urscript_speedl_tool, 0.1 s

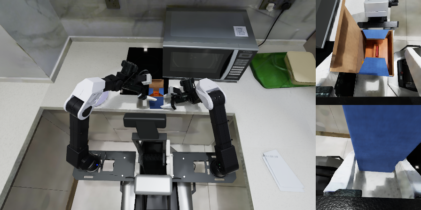R 11 850 506, -94 35 1, 0 -1 100, 61. L -38 729 499, 82 57 9, 1 13 -99, 95. Camera 888, -2 87 49, 100 2 0

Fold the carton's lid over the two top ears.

speedl(in_tool([0.000, 0.000, 0.000, 0.00, 0.00, 0.00]), a=5) # right
rq_move(129) # right
speedl(in_tool([0.001, 0.032, 0.003, 0.06, -0.02, 0.08]), a=5) # left
rq_move(56) # left
